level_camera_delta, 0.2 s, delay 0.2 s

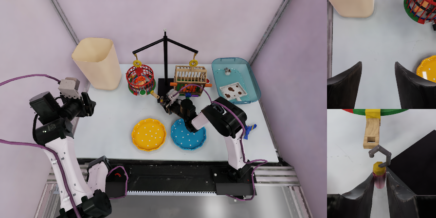R -28 775 507, -74 9 66, 66 -3 75, 16. L -342 564 375, 12 42 90, 99 0 -13, 48. Camera 849, -2 86 51, 100 3 0

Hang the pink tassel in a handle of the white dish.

R498495502501500501484 L500500500500500500501
